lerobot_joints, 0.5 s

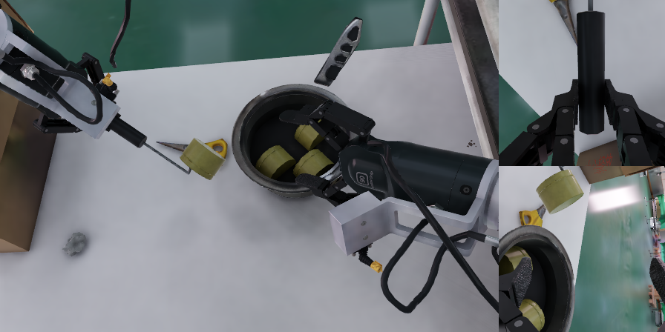R joints 42 -61 -19 80 -80 -52 -65, 426 45 208, 43 84 -34, 42 15 90, 98. L joints -109 41 80 -71 102 76 8, 487 325 193, 24 -5 -97, -81 54 -22, 22. Camera 149 -2 701, 44 17 -88, 8 -99 -15
{"right_j1.pos": 41.9, "right_j2.pos": -60.7, "right_j3.pos": -19.0, "right_j4.pos": 80.1, "right_j5.pos": -79.8, "right_j6.pos": -51.9, "right_j7.pos": -65.3, "right_grip.pos": 100, "left_j1.pos": -108.7, "left_j2.pos": 40.7, "left_j3.pos": 80.4, "left_j4.pos": -71.3, "left_j5.pos": 102.3, "left_j6.pos": 76.1, "left_j7.pos": 7.8, "left_grip.pos": 22}

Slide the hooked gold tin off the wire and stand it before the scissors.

{"right_j1.pos": 37.1, "right_j2.pos": -74.6, "right_j3.pos": -20.9, "right_j4.pos": 77.6, "right_j5.pos": -85.5, "right_j6.pos": -45.0, "right_j7.pos": -105.8, "right_grip.pos": 100, "left_j1.pos": -102.2, "left_j2.pos": 24.9, "left_j3.pos": 73.6, "left_j4.pos": -70.5, "left_j5.pos": 86.1, "left_j6.pos": 76.9, "left_j7.pos": -4.6, "left_grip.pos": 11}
